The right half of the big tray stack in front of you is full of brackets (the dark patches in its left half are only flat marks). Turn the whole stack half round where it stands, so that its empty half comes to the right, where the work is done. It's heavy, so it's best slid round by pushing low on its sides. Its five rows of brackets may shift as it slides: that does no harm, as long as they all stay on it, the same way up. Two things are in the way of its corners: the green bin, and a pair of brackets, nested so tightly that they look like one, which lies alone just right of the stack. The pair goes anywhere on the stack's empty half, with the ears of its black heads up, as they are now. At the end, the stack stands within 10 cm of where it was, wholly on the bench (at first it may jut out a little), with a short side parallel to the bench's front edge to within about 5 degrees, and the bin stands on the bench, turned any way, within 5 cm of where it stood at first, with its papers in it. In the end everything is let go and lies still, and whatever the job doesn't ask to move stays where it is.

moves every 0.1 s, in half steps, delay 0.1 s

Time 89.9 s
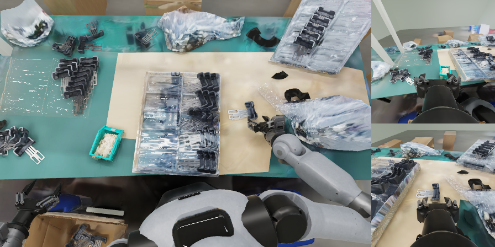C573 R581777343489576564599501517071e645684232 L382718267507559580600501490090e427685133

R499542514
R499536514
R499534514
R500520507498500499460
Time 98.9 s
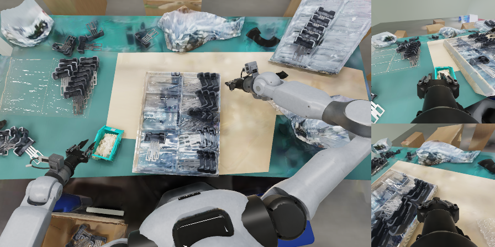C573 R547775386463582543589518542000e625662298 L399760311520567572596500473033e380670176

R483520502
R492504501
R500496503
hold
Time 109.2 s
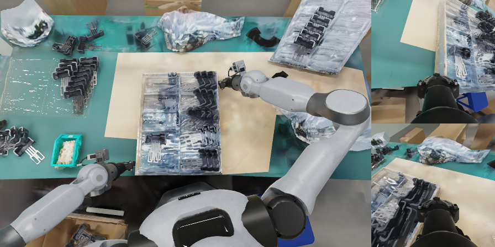C573 R537780392464583542587514547000e615664308 L447778288530591528593466511000e372662212

R443496522502480504500 L566494453482494497500
R443496519501482506500 L570492455484496495500e504490554
R443496519499482504500 L570492458485496493500
R442496516498482506500 L568492461485496493500
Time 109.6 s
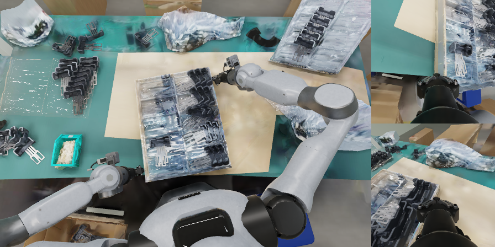C573 R530780397459582539582515556000e609664312 L456779281529594520592467520000e373661219

R441496515500482507500 L565492464488496493500
R442496514500482507500 L567490468489496492500
R440496512498482506500 L567492468489496492500
R440496510497482508500 L567492471490498490500
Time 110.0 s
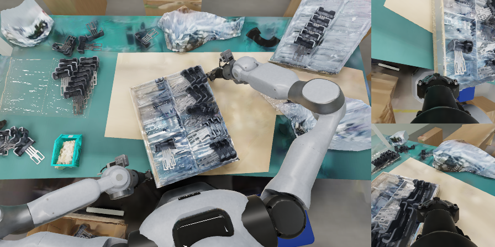C573 R521779400452581533574518565000e602666317 L466779274531594512590467529000e374661229

R438496508498484509500 L568492474491498488500
R440498507498484509500 L570492478493498490500
R439498504498482509500 L571490479494498488500
R439498501498482509500 L571490483497498488500e510530533
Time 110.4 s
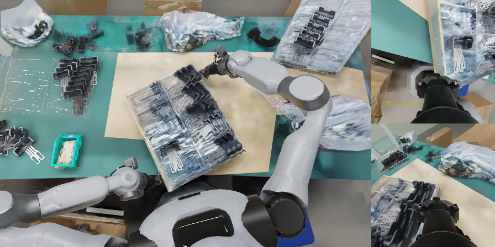C573 R512779403445579527566522572000e594668321 L478779269536593507587464534000e377664238

R440498500500484507500 L568490487498498489500e511532531
R440498497501484508500 L570490488498498489500
R436496494502482511500 L570490491500498487500
R439498491502482511500e452512514 L572492495503500487500
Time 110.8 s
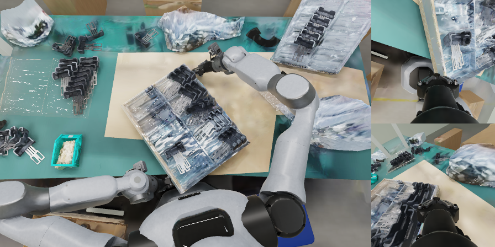C573 R503779404439576521556524579000e586671323 L489778265541591505584460538000e379669245

R440498492503482510500e450512512 L570492498504500488500
R447500487504482508500 L563490503506500489500
R453502486504486508500 L558490506507500490500
R461504485502488507500 L550490508506500492500e526508542
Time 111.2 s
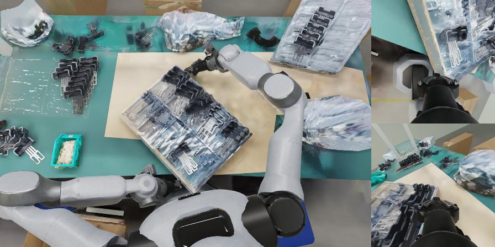C573 R494778404432572516546524585000e579674325 L501778263546589506581455538000e383674253

R462502484502488507500 L544490508506500492500e524502541
R483500489501492506500 L514490505505500496500
R502498494499494504500 L492490504
R522498501 L472490501
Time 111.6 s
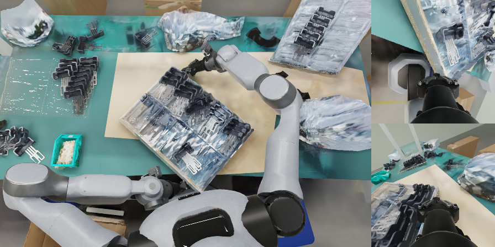C573 R491778403428568513540524589000e577676325 L506777263549587509579451537000e385675256

R538498509e503494500 L460492492
R533500510e502492501 L474494495
R517502508 L491496498
hold
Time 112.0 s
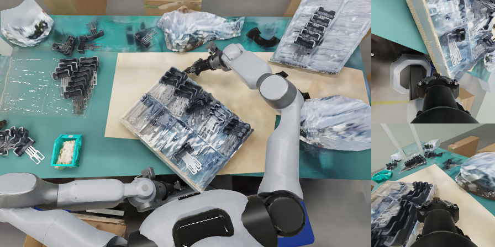C573 R496777404428568513539525589000e577676325 L500776262549587509579451537000e382672250

hold
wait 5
R517500485494506501500 L483502515504504498500
R535498471490512503500 L465504529507506498500
R566494447482520504500 L434510557510508497500
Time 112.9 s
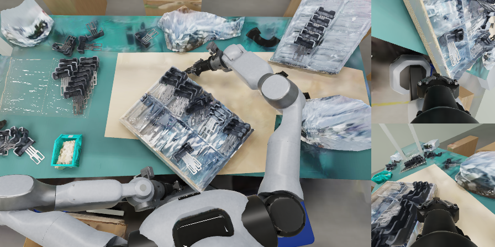C573 R499778402428568514543528586000e583673324 L498776264551586510579449533000e380669245

R579492427475524506500 L417512573514512495500
R590492412474528508500 L396514590518512496500
R592494406476528509500 L392514592518512496500
R592492402476528512500 L389512596518512496500
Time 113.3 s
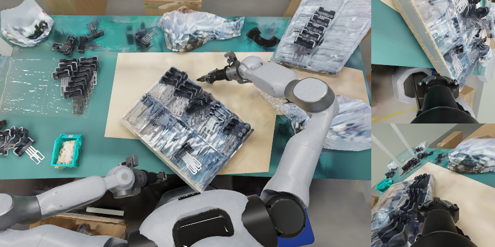C573 R516776390428567517556541572000e602668316 L483777277556582512579442519000e375664234

R593492405479528511500 L388508594519512495500
R592494406482526514500 L388506594522510494500
R590494408483526515500 L388504594524510495500
R595496409486528512500 L390498595524512495500
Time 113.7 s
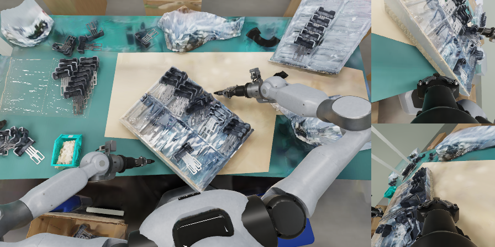C573 R538775369426563524565557550000e626665295 L461777296563575518577436499000e374662227

R595494412487528513500 L387496595524512495500e505490526
R592492412487528510500 L388496594524512498500e508488542
R594494413486528505500 L387496592522512501500
R590490412484528501500 L388494594520512503500
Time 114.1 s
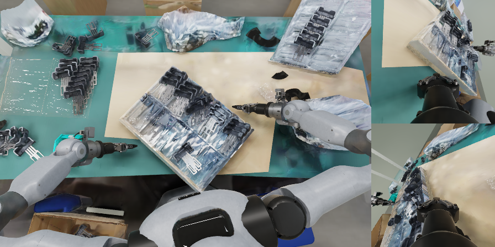C573 R560775352429562533570565530000e641666268 L440775313569569523573434480000e375661233

R591490414482528497500 L388496594521514506500
R582488412483530489500 L398498598518516509500
R575490409481532483500 L406500607516516512500
R537496405479530481500e494482380 L440506608513516513500
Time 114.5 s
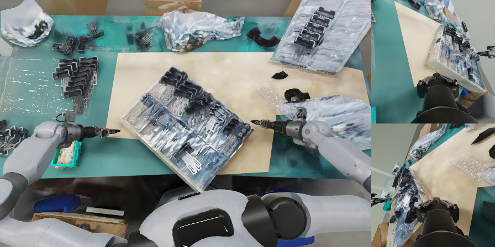C573 R578776335441571538579562507000e647668240 L423774329569569523572440464000e379663244

R508500410479528481500e489470419 L468514601512516514500
R461506412477528477500 L519520587510518513500
R429510421478528473500 L552522580509518514500
R418502440483516482500 L558518556506514509500
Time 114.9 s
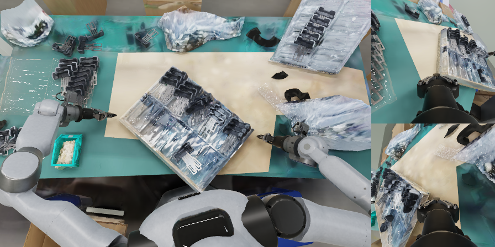C573 R580778318465586537586545477000e646665225 L421776348565573520571450451000e388667261

R434500455488510489500 L546512538505510506500
R461500488495506494500 L524510511
R465496506 L524504495
R478498519e503512530 L521500486
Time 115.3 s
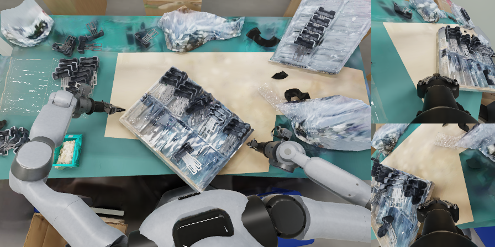C573 R569779312474591532587536467000e647666233 L429779353563576518570454446000e393668268

R482498517 L520498487
R494498521505498496500 L515498481500498500500
R503498525508498493500 L512496474500496500500
R509496537510496493500 L515498461500494500500
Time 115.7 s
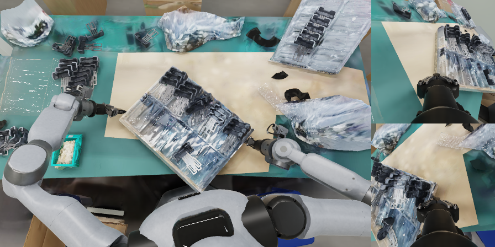C573 R567779314476591533588535468000e647667238 L430779351561576520572456446000e390666264

R513492545513494493500 L518502451500494500500
R513490555517492491500 L523502437500494500500
R514488561519492492500 L527504428497492500500
R511488564519490495500 L534504423494492501500e471476445
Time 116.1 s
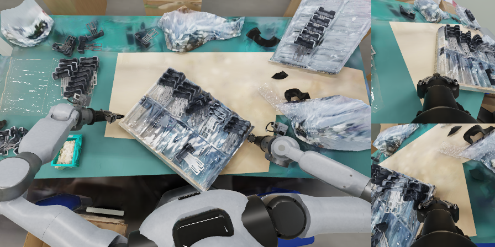C573 R571780321481590539592531474000e647667242 L428778344557578527578460451000e384662254

R509488564519488495500 L539502422494492501500
R504488564519488495500 L541502420494492501500
R500488563518486496500 L543502420493492500500
R494488561516484499500 L548498424493494500500
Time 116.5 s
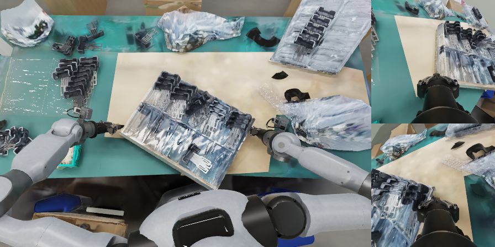C573 R576780334483586548595527486000e647667246 L429779331549581532585464461000e378658241

R491488561514484501500 L550498425493494500500
R487488563514484501500 L553498424491492498500
R484486563514482501500 L555498424490492497500
R480486560513480503500 L556496427490492497500
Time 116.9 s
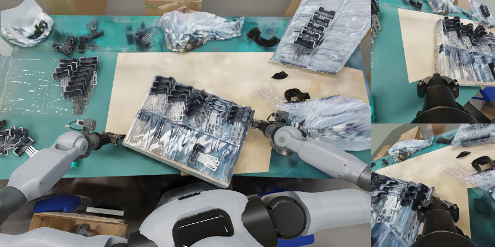C573 R577780345479582553596526498000e646667252 L432779319543584533589466470000e375656231

R478486559512480501500 L556496430491492498500e497488475
R474486558510480503500 L558494431490492497500e497486480
R471486558509478504500 L559494429488494499500
R466486557509478504500 L561494433488492499500
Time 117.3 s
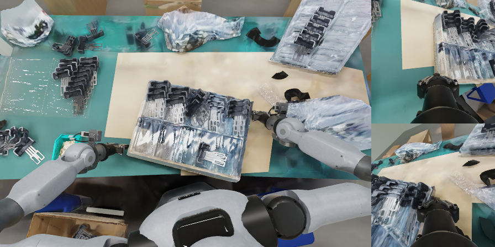C573 R576780355472579555596526511000e645666259 L437780307537588531593468480000e374655225

R464484558508478503500 L561492436488492496500
R459484557506476505500 L563492437486492495500
R456484554506474505500 L562492439488492496500
R454486553505474504500 L565492441489492494500
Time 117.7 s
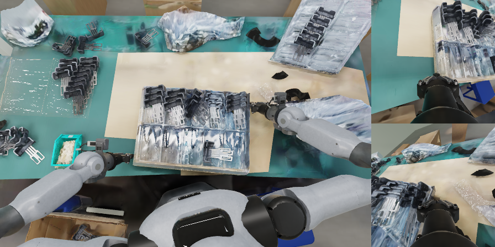C573 R574780365465577554594526524000e643666268 L442780298533590527594469490000e374655223

R451486551503476502500 L565492441488492493500e503490512
R446486552502474504500 L565492441485492493500e504490521
R442486549502474504500 L562492444486492495500
R441486548500474503500 L565492451488492493500
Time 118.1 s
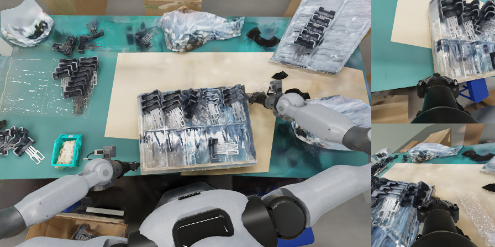C573 R567780377456576548588525540000e637664281 L451780286531593521595468503000e374654224

R439488544498474503500 L568492451486492492500
R437488543498474503500 L568492454486492492500
R500500500500500500500 L500500500500500500500
R500500500500500500500 L500500500500500500500
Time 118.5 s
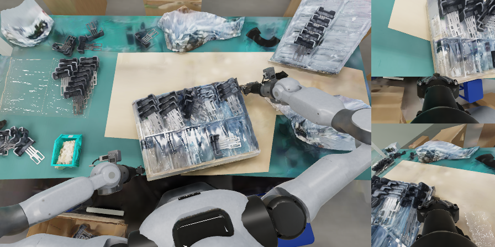C573 R562778384452576543583525549000e631664291 L458780280532593517594466507000e374654227

R494504495 L478502516499488502500
R486494512 L496500505
R499496502 L495500506
L499500504
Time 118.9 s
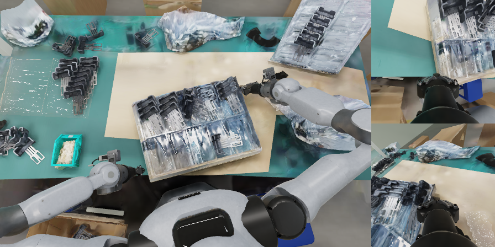C573 R561780383451577541582526550000e631664291 L455780282531594517594467512000e374654226

R499496502 L499500504
R492494504 L510498500
R486492505502498501500 L519494495500502497500
R482490507500496503500 L529494485
R476488509502494504500 L531496483497502498500
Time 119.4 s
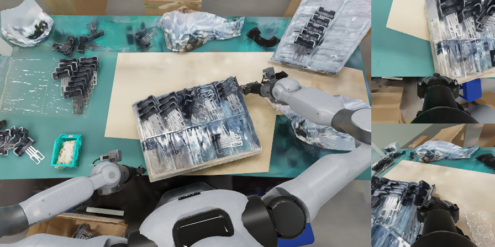C573 R561779383451577541582526550000e631664292 L457779282531593518593466512000e375654227

R465486516500488503500 L537498475494500495500
R455486523500484503500 L550496468490498493500
R441488531499480502500 L560494460489494492500
R435490533496476502500 L562492462489494492500
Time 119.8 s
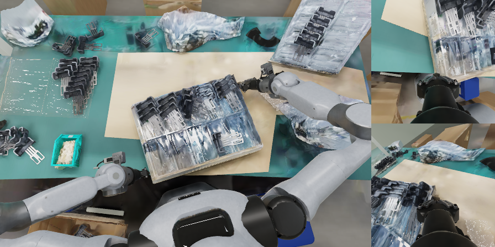C573 R558779388449577537579526556000e627664296 L461780278532594514593466516000e375655231

R430492532494474501500 L562492464490494490500
R430492532494476501500 L563492470490494490500
R430494529494476501500 L562492474491492488500
R429494527494476501500 L561492476491494488500e506524522
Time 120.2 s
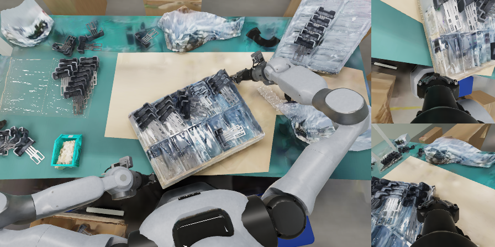C573 R548778396445580525569527568000e613665309 L472780270536593508589463526000e377657237

R430494522496478499500 L557492481493494490500
R431496521494480498500 L557492485496494489500
R437498513493482500500 L548492489496496489500
R444500508496484499500 L543492493497496490500
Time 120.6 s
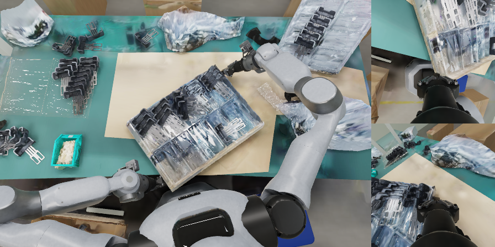C573 R539777401444581516561527574000e602667317 L480779266540592505586461532000e378661241

R455500503496488499500 L536494499499496492500e501524506
R456500502494488501500 L533494500499498492500e500526500
R478500499494490501500 L509492502
R500498500497494500500 L489490504
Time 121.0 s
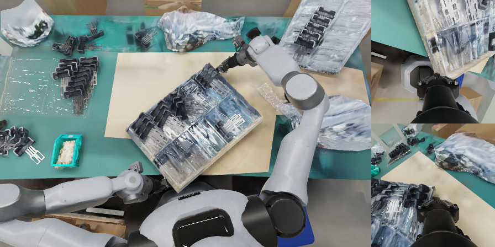C573 R533777404445583509555528578000e592669321 L485779264544590503583457535000e377664239

R523496503 L469492501
R541496506 L458494496e481496430
R534500505 L472496497e488502450
R518502503 L490498503
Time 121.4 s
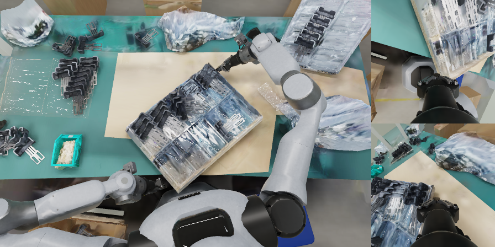C573 R537776404444582508554529579000e592670322 L480777264545589504583457535000e375663232

hold
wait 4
R515502484499508502500 L485500513507502498500
R531500469498514503500 L471496528514506495500
R553496437497522508500 L445494556525512494500
